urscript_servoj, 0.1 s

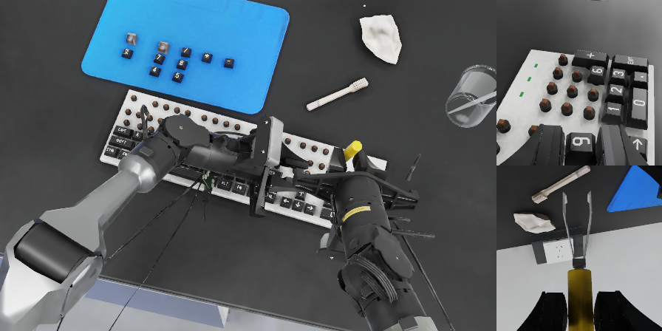R joints 28 97 -72 -44 20 -115, 451 -105 207, 82 17 -54, -10 98 17, 13. L joints -19 139 -105 -75 56 111, 467 -46 68, 11 -88 -46, -99 -10 -5, 16. Camera 114 -38 990, 36 8 -93, 21 -98 0
servoj([0.4919, 1.6936, -1.2516, -0.7698, 0.3460, -2.0027]) # right
rq_move(220) # right
servoj([-0.3399, 2.4307, -1.8289, -1.3148, 0.9802, 1.9302]) # left
rq_move(214) # left

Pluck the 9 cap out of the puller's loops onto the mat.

servoj([0.4864, 1.6995, -1.2563, -0.7727, 0.2980, -1.9999]) # right
rq_move(255) # right
servoj([-0.2521, 2.3616, -1.7265, -1.2869, 0.9881, 1.9425]) # left
rq_move(255) # left
